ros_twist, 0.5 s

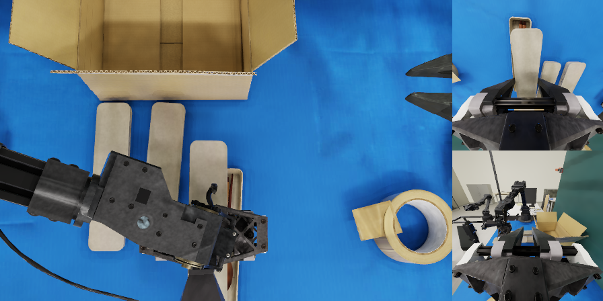R 10 -175 322, 3 100 0, 100 -3 0, 16. L -126 25 92, 1 -2 -100, -2 100 -2, 54. Camera -135 12 681, 21 -2 -98, 1 -100 2

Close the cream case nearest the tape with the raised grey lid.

right_twist: {linear: {x: 0.000, y: 0.000, z: 0.000}, angular: {x: 0.00, y: 0.00, z: 0.00}}
right_gripper: {position: 0.017}
left_twist: {linear: {x: 0.000, y: 0.001, z: -0.043}, angular: {x: 0.06, y: -0.01, z: -0.05}}
left_gripper: {position: 0.043}
